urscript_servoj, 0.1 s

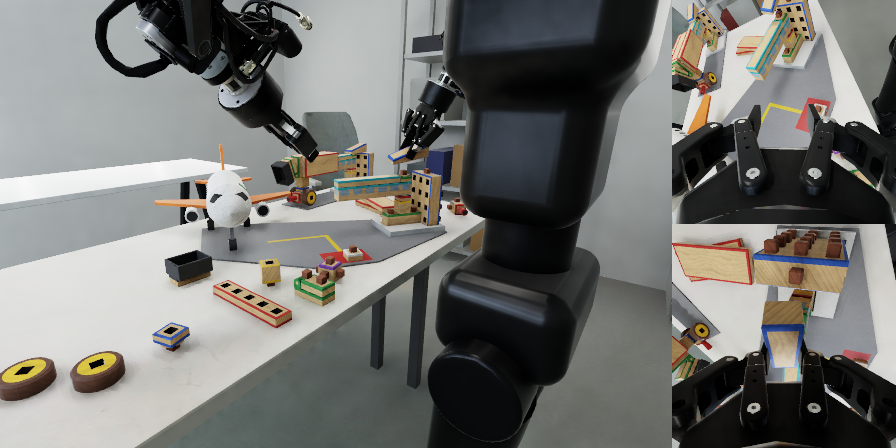R joints 109 -58 -37 125 90 -33 14, 324 -224 197, 39 17 -90, -83 50 -26, 32. L joints -91 59 34 -97 125 27 -28, 318 142 234, 14 -81 -57, -92 10 -37, 50. Camera -131 587 296, 62 -73 -29, -77 -64 0
servoj([1.9054, -1.0148, -0.6523, 2.1888, 1.5717, -0.5778, 0.2459]) # right
rq_move(163) # right
servoj([-1.5926, 1.0222, 0.5856, -1.6916, 2.1787, 0.4706, -0.4811]) # left
rq_move(109) # left

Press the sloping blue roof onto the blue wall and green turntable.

servoj([1.9089, -1.0305, -0.6633, 2.2100, 1.5603, -0.5819, 0.2473]) # right
rq_move(254) # right
rq_move(105) # left
